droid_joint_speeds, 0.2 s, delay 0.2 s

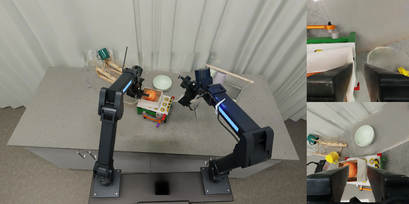R joints 14 83 68 -26 -5 -133, 406 -138 365, 70 27 -67, -26 -77 -58, 30. L joints -15 134 111 -58 -1 7, 468 133 172, 11 -3 -99, 38 92 2, 17. Camera -164 44 1059, 56 -2 -83, -3 -100 0

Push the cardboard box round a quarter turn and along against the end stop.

[0.00, 0.00, 0.00, 0.00, 0.00, 0.00, 0.65, -0.13, -0.16, -0.27, 0.12, -0.01, -0.78, 0.79]
